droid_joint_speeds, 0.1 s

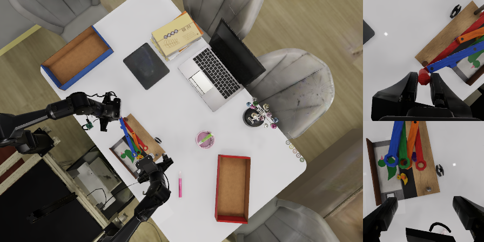R joints 8 105 -84 26 61 -80, 376 -143 119, 8 41 -91, 99 -13 3, 89. L joints -19 110 -89 -10 64 26, 379 128 125, 17 -23 -96, -71 -71 5, 18. Camera 533 -142 1063, 6 7 -100, 77 -64 0

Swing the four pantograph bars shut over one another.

[0.01, 0.00, -0.02, -0.02, 0.02, 0.03, 0.01, -0.43, 0.27, -0.41, 0.19, 0.11, -0.65, 1.00]
